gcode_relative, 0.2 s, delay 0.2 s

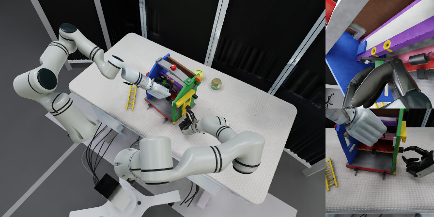R 406 -117 74, 82 57 0, 0 0 -100, 29, tips -17 96 111, -32 121 134, -29 87 77, -41 86 60, -60 81 54. L 436 49 170, 78 44 -45, -4 -67 -74, 15, tips 15 96 107, 40 110 135, 36 84 80, 48 85 63, 64 81 53. Camera -136 -338 976, 46 31 -83, 57 -82 0

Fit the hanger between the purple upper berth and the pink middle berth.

T1 G91 G1 X0.0 Y0.0 Z0.0 A0.0 B0.0 C0.0 S35.5
T2 G91 G1 X0.8 Y2.9 Z-1.6 A7.6 B-1.6 C0.0 S0.0
